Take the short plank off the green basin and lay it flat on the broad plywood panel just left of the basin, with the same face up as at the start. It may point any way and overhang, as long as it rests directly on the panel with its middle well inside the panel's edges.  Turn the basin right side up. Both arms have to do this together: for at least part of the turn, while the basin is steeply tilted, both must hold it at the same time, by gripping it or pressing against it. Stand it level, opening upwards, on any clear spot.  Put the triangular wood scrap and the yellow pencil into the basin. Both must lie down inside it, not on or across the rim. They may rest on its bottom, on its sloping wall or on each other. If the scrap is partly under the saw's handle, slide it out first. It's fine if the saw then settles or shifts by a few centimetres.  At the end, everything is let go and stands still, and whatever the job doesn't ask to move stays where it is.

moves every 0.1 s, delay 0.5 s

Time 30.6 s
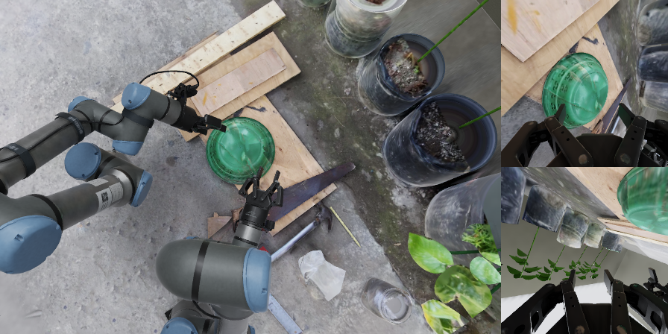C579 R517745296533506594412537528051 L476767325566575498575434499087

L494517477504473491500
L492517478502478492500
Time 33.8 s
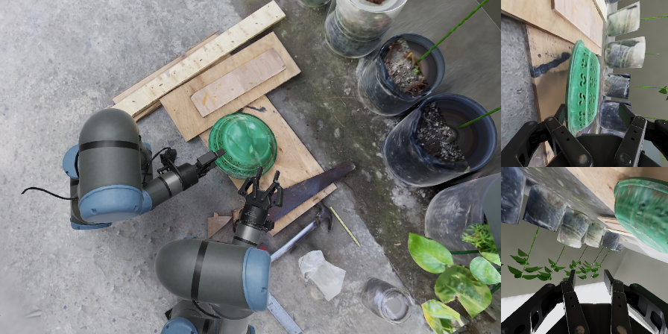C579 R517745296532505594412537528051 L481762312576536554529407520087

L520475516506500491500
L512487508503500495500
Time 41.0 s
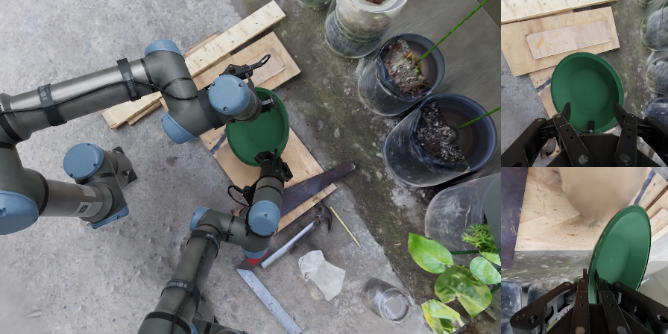C579 R521760309511573567429459557011 L495728331517597517598481510076

R487536488498513523490 L453550474497538510500
R490542490499510518490 L459554475497536509500
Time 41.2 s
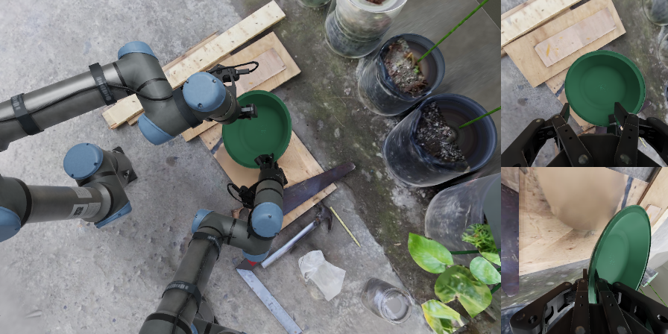C579 R519763307505576565441450563011 L485730329515598512599486492076

R494539494499505509490 L471545480498527507500
R498530497499502504490 L480533485499520504500
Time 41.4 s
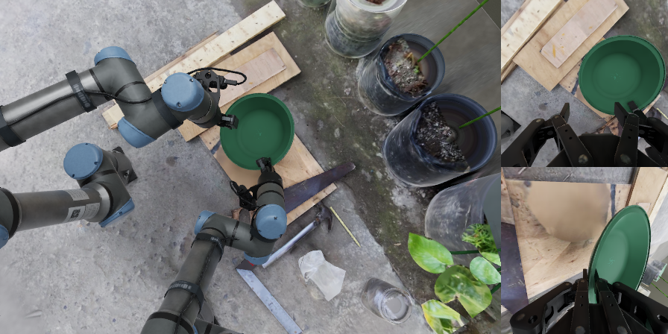C579 R516767304498577564459441570011 L472735325512599507594491467076

R499520499 L491514493500510502500
R499518499 L496506497500504501500
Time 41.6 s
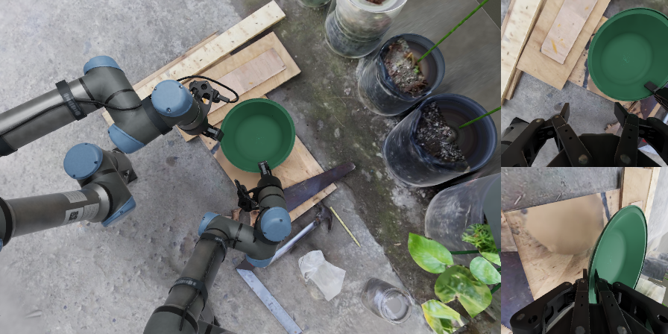C579 R513775301490577563479436574010 L461746319505600502580497440076

R499510499
R499505499
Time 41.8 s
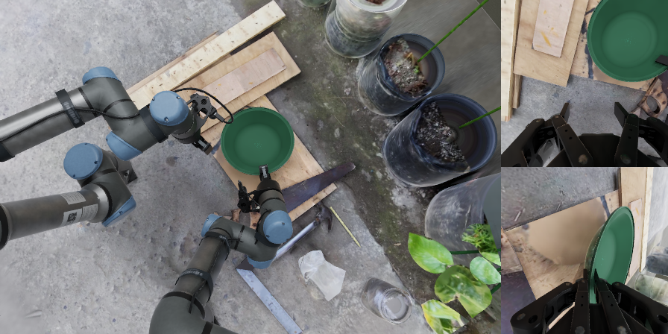C579 R512782300488576563485436575010 L456755315501600500569500428076

R499502499
R499502499
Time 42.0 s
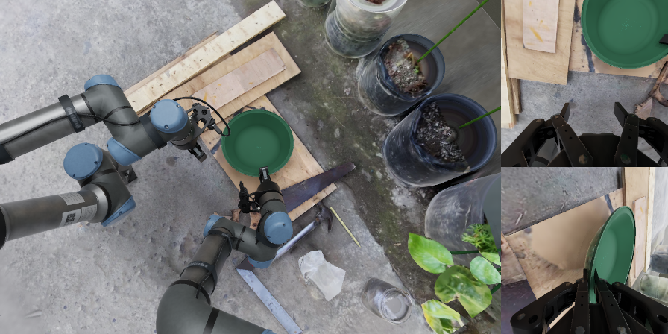C579 R512784300488577563485436575010 L454757314500600500565500424076

R499502499
R499502499
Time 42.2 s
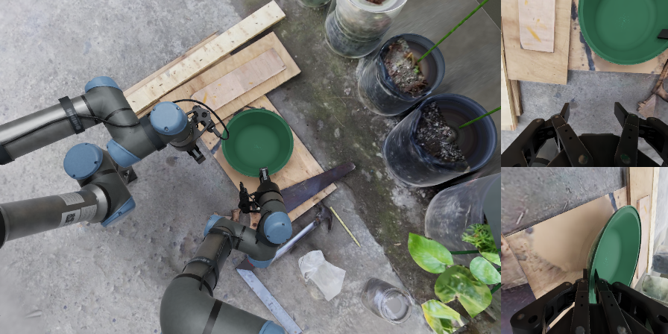C579 R512786300488577563485436575011 L454757314500600500565501424076

R499502499
hold
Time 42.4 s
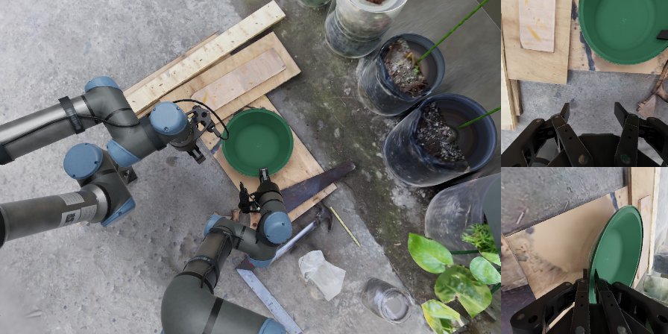C579 R512787300488577563485436575011 L454757314500600500565501424076

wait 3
R500500500500500500526
R500499500500500500526
R500497498500500500526 L500499500
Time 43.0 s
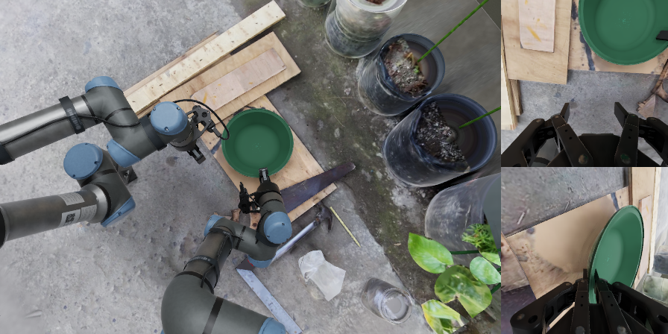C579 R512787300488577563485436575011 L454757314500600500565501424076

R501493495500500500516
R503481486
R505471478
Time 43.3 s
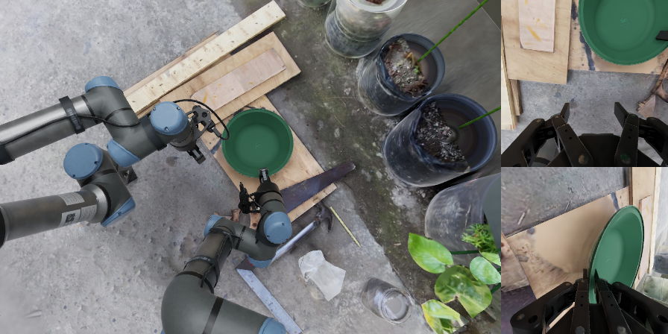C579 R512787300488577563485436575011 L454757314500600500565501424076

R511471475498503499500 L502501492
R515478477496507499500 L504503484
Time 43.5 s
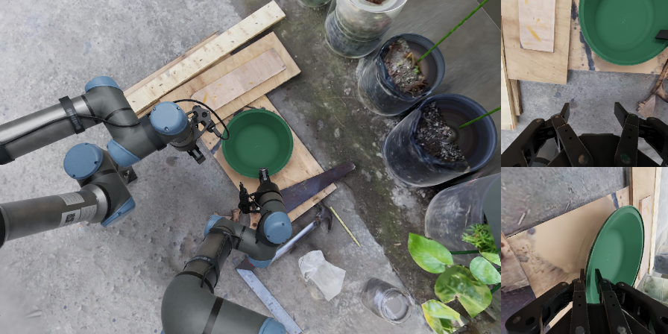C579 R512787300487577563485436576032 L454757314499600500565501424076

R527476468490515497500 L508508468
R535470458487520496500 L510511459
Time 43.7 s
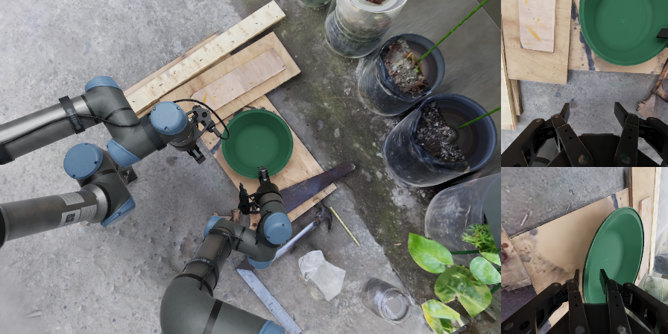C579 R512785298487577562485436576036 L454757314499600500565501424076

R550470451483526495500 L512514447
R558477453482528495500 L513515443
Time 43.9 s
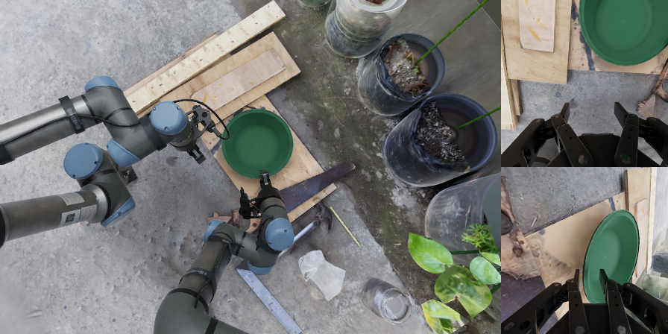C579 R513779293488577562485437576036 L455757313499600500565501424076

R568489459481529495500 L513516439
R571497464481529494500 L513516440
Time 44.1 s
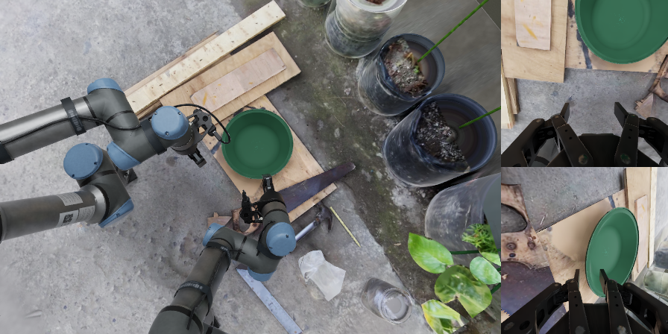C579 R517776288493581559490441580036 L456758309499600500565501424076

R574507470480529494500 L514515440
R573511472480529494500 L515515440
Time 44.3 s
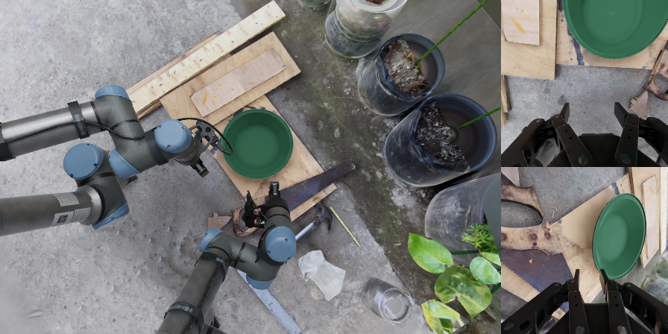C579 R525770279504587550501450587036 L458760299499600500565501424076

R571519477479530495500 L514518441
R568524479478532494500 L514522442
